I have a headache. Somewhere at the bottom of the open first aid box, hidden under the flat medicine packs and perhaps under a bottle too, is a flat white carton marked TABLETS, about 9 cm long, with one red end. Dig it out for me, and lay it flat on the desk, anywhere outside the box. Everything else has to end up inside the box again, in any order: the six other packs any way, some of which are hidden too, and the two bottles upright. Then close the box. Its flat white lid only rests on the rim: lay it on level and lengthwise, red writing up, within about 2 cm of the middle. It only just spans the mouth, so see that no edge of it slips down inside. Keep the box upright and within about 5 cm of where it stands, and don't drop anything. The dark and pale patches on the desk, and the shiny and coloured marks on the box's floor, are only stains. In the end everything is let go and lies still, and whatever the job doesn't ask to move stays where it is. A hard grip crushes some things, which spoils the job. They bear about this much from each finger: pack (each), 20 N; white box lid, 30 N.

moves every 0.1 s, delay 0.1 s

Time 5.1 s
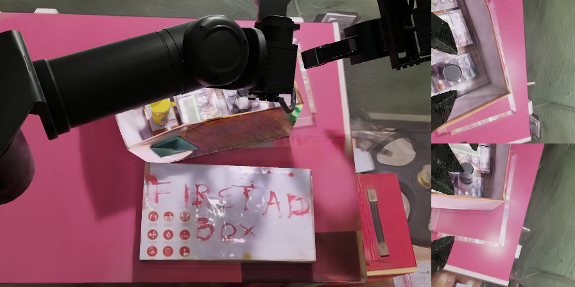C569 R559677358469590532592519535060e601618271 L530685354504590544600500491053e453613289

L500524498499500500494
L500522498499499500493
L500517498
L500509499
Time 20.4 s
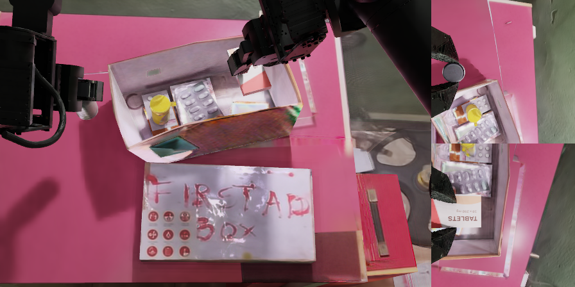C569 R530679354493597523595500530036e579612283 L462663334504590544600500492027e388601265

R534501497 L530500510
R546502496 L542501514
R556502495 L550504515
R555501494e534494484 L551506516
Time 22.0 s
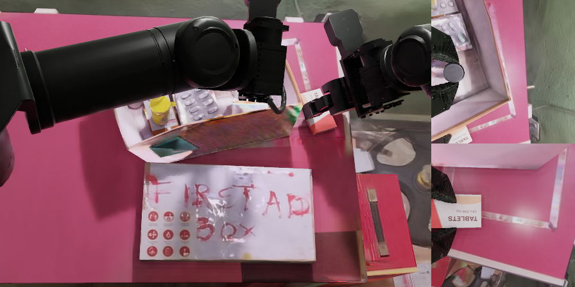C569 R569714349493597523595500530036e600623271 L527688354504589545600500491027e450610290

R498501500 L501527496
R498501500 L501517497
R498501500 L500508500
R498501500 L499505500
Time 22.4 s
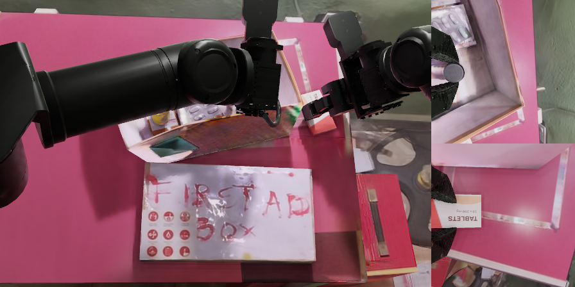C569 R569714349493597523595500530036e600624271 L527695354504590544600500492027e451616289

R498501500 L499502500
R498501500 L499502499
R498501499 L499502499
L499502500
hold
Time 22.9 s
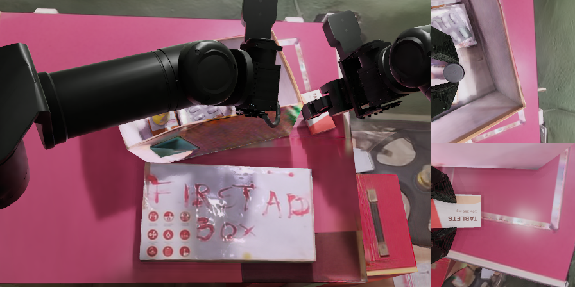C569 R568714350493597523595500530036e600624271 L527696353504590544600500492027e451616289

hold
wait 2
R499500499500500500520 L500500500500500500524
R499500499500500500520 L500500500500500500524
R500500500500500500516 L500500500500500500520
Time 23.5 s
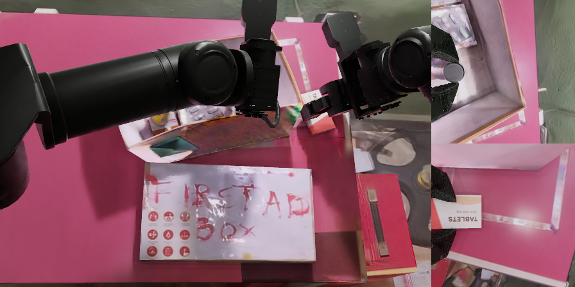C569 R568714349493597523595500530044e600624271 L527696354504590544600500492037e451616289

R501499501500500500507 L500500500500500500508
hold
hold
hold
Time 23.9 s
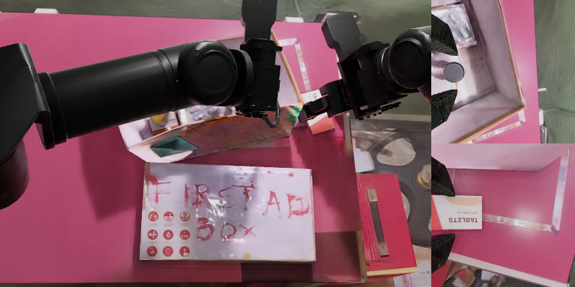C569 R568714349493597523595500530056e600624271 L527696354504590544600500492050e451616289

hold
R501492500 L500492500
R500485500 L500484500
R501472494502496500495 L500465500500501500500
R502463487504491500495 L499451499
R506470475506484500485 L490453488503511501495
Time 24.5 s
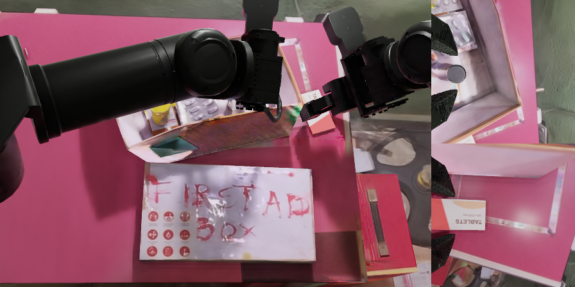C569 R568707347492597523594499535054e603621268 L526688353503590543600501491050e448613289

R506481466507479500487 L480464476504520502495e453484499
R508490459507477499480 L471481467504524504488e445492495
R507493456507476499486 L469492463505526504490
R506496455507475499482 L469498460504527504484
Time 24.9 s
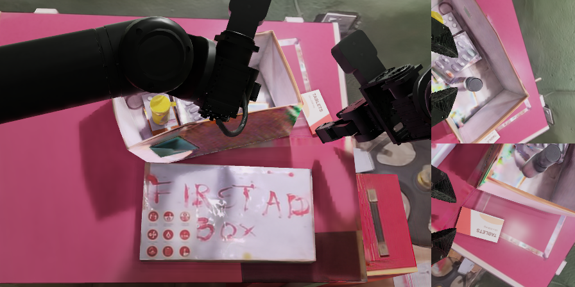C569 R569699332483594531576493565033e618616252 L516677341514588546591507459040e429606288

R504498456507475499488 L467499461504526504489
R501501455507476499485 L467499462505526504484
R500503456507476500490 L467500460505527504489
R498506456506476499489 L468499461504527504484
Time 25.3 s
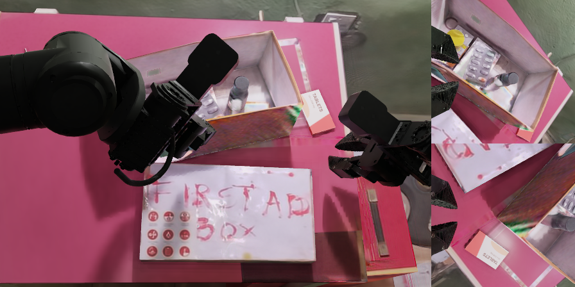C569 R568697319473590534551483584018e628612235 L503678327525587544572514432025e412605282

R498508456505476499493 L468498462504526505489
R495508457506476500493 L468503463505526504489e461511471
R498509458506477499500 L469509463505526504493e460517467
R498509464503482499492 L472522463504524504495
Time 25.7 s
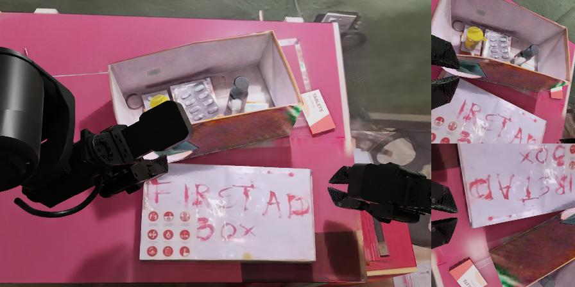C569 R565699302461586532513470595005e632609217 L488681311536586537534524409008e393607270

R499507473502487499495 L475531465504524504500
R500504486501494500500 L479540467502520503495
R501502493 L482546470501517503500
R501501498 L488539475499512503500
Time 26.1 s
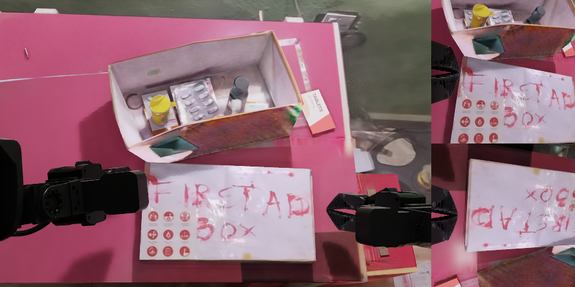C569 R565701296458586529502469595000e632607211 L479694301542585531505532406000e382613257

L493527482498507502500
L497512492499503500500
L499505496e498505495
L500500499
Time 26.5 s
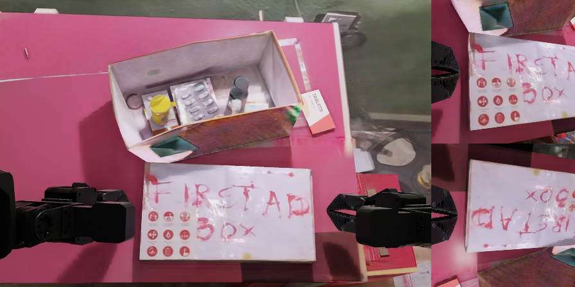C569 R565701295458586529502469595000e632607210 L477701297542586527499531405000e379616252

hold
hold
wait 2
R498505500 L502505500
R497511500 L504511500
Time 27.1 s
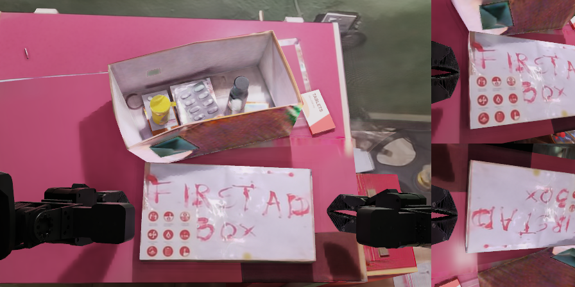C569 R565701295458586529502469595000e632607211 L477701297543586528499531405000e379617253

R492517499 L508518499
R489520499 L510522498
R488514499 L511516497
R489507499 L510509497
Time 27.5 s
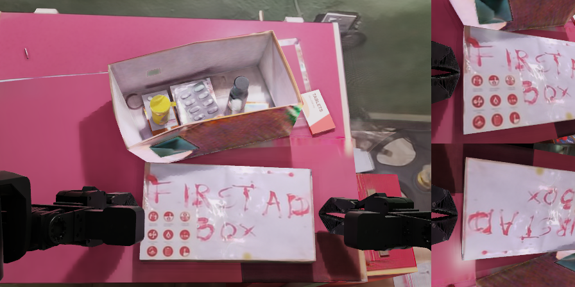C569 R562708295458586529503469595000e632609214 L481708297543586528499531405000e382620256

R490502500 L509504499
R489500499 L507501500
R492500499 L505500500
R492499499 L504500500
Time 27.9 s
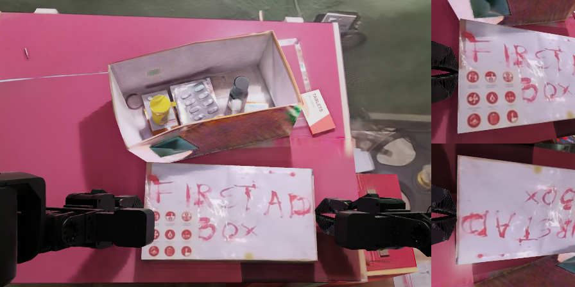C569 R561709296459586530503469595000e632611216 L482709297542587527499531405000e384621258

R492494498 L504495499
R492490496 L504490498
R493478495 L504478496
R493469494 L505469496
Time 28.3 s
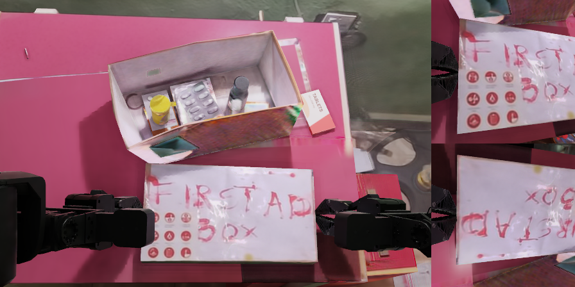C569 R561707295459587529503470595000e632610215 L482707296541587527499530404000e384620258

R494458496 L506459497
R494453495 L505452498
R494450498502498501500 L505448501503501499500e498487500
R495450499502498501500 L506448502503501499500e500486502
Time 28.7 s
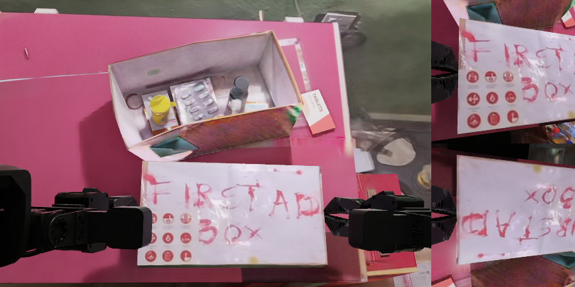C569 R560690292459587528503471596000e632605208 L481690293541588526499529404000e383614258

R496455500 L507455502502501498500
R495461500 L506460504503501498500
R494473500e499491496 L505472503
R494482500e499492499 L505481503
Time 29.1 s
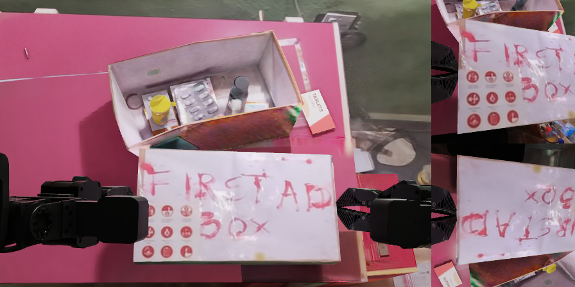C569 R561675293459586530503469595000e632602203 L482676293541587527499530405000e383609259

R494493497 L505490501
R494498496 L505494501
R494499496 L505497500
R494499496 L505497500
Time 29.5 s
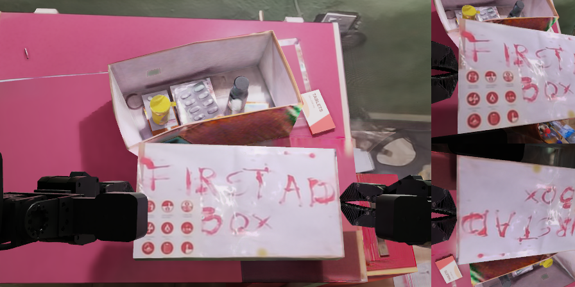C569 R561674292459586530503469595000e632601203 L482674293541587527499531405000e383608259

R493499497 L504497500
R493499497 L504497500
R494499497 L504498500
R494499497 L504498500
R493499497 L504498500
R493499497 L504498500
R494499497 L504498500
R494499497 L504498500
R493499497 L504498500
R492498502 L503498504
R491498508500497500500 L502498507500500499500
R489499522500495501500 L499498516500498499500
R487498534501494501500 L497498523500496499500
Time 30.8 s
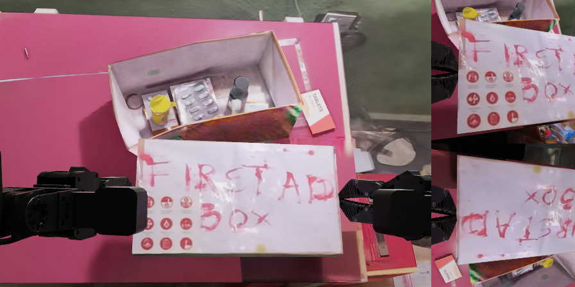C569 R560674297459587529501469595000e632603210 L481674296541587528500531405000e383608259

R483498546500492501500 L495499532500495499500
R481499554500492501500 L493499537500494499500
R479498559501492501500 L492500539500493499500
R479498558501492501500 L493500539500494499500
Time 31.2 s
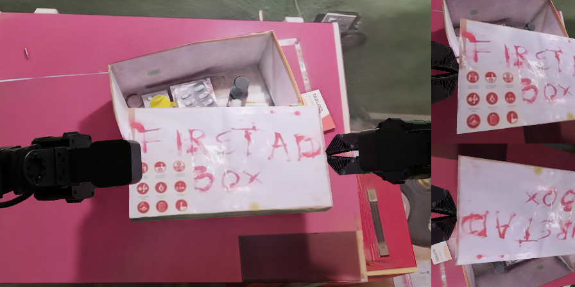C569 R556674317457587524493470595000e629610229 L478674311539587532509531405000e384608260

R479497559501492501500 L493500539500494499500
R479498558500492501500e470525555 L493499539500494499500
R478498558500492501500e465525553 L493499540500494499500
R477500557500493502500 L493500540500494500500
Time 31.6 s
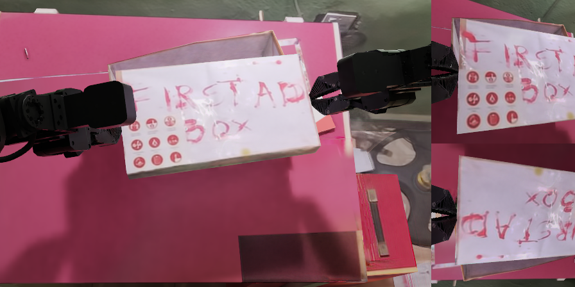C569 R552673342455587520483469593000e619617251 L474674328536586536518531407000e386609263

R479502549500493502500 L495501534500495500500
R482500543500494501500 L497502529500496499500
R486505525500497501500 L500506517
R489509511 L502511506
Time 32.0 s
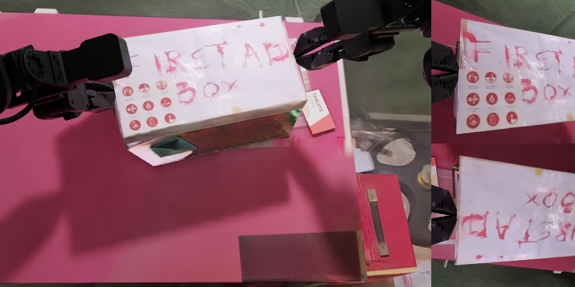C569 R548675358453586517477469592000e608621264 L471675340533586538524531408000e389609267

R493510501 L505512499
R493509498 L505509499
R493504499 L505504500
R493502499 L505501500
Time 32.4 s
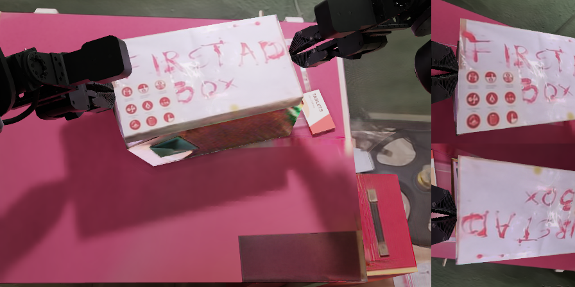C569 R548678359452586518478469592000e606622266 L471678340533587538524531408000e389610267

R494500499 L505500500
R494500498 L505500500
R493500498 L505500499
R493500498 L505500499
R494500498 L505500499
R493500498 L505499499
R493500498 L505499499
R493500498 L504499499
R493499498 L504499499
R493499498 L504499499e502505502
R493500498 L504500499e502505502
R493499498 L505499499
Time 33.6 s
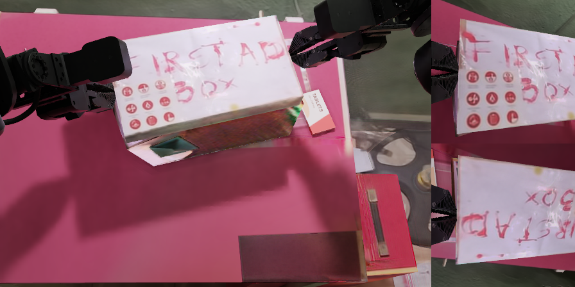C569 R548678359452586518478469592000e606623266 L471679340533586538524531408000e389611267

R493499498 L504499499
R493499498 L504498500
R493499498 L504498500
R498499499 L500498498
R502500501 L495498497
R510495503500499500514 L487494495500500500514
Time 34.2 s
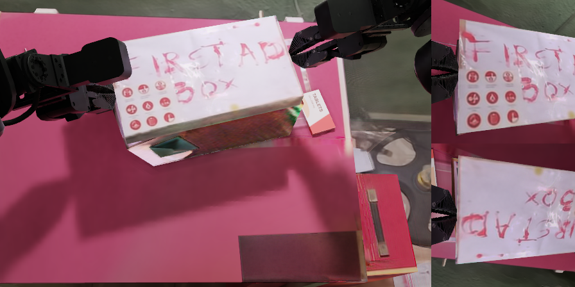C569 R548678359452586517477468592000e606622266 L471679339534586538524531408000e389611266

R518490506500500500510 L479491495500499501510
R524476509500500500533 L474479495500499501533
R527467510500501500527 L472470493500499500527
R520469510501502500530 L477473497501499500530
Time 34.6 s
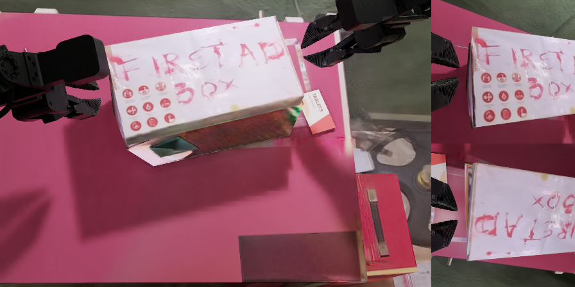C569 R556671360452586515475470592028e606620267 L463671336535586537523530407028e384608260

R513478508501501500518 L484480499501499501518
R507489504501501500510 L492491499500499501510
R503495503 L495497500
R501498501 L496500500
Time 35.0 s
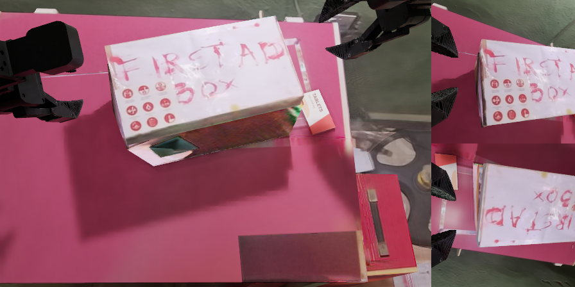C569 R559666362452586516476469592044e606617267 L460666336534586538523531408045e381606257

R502499501 L497500500
R502499501 L497500500
R502499501 L497500500
L497500500
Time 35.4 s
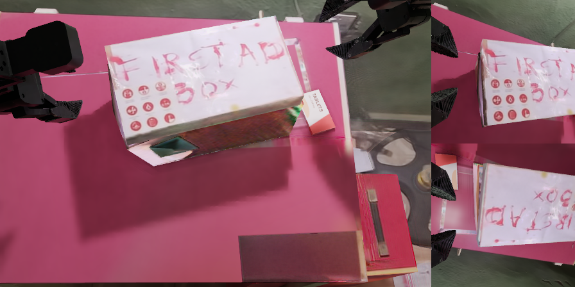C569 R559666362452586517476469592044e606617267 L459666336534586538524531408045e381606257

hold
hold
hold
hold
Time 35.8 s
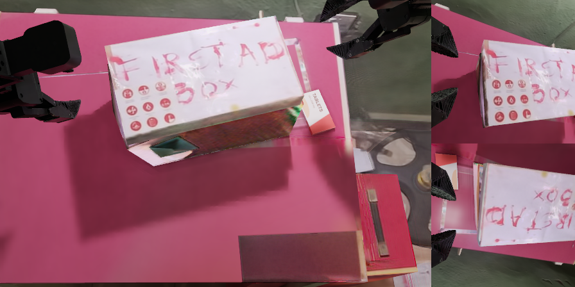C569 R559666362452586517476469592044e606617267 L459666336534586538524531408045e381606257

hold
hold
hold
hold
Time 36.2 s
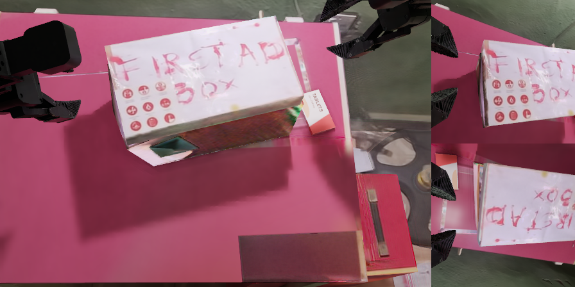C569 R559666362452586517476469592044e606617267 L459666336534586538524531408045e381606257

hold
hold
hold
hold
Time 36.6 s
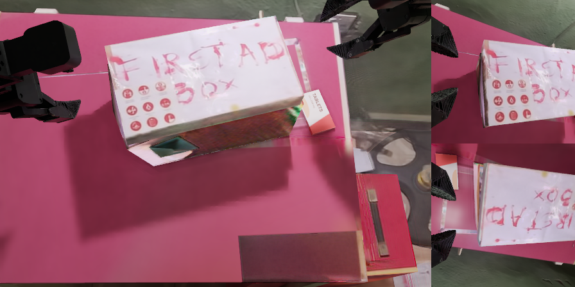C569 R559666362452586517476469592044e606617267 L459666336534586538524531408045e381606257

hold
hold
hold
hold
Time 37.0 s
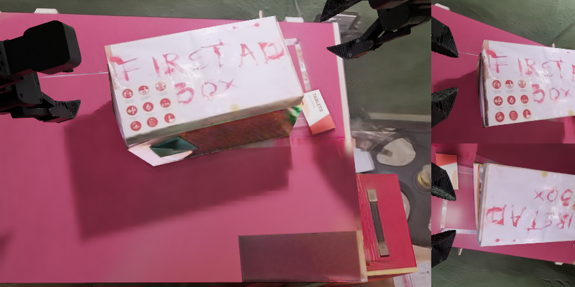C569 R559666362452586517476469592044e606617267 L459666336534586538524531408045e381606257

done
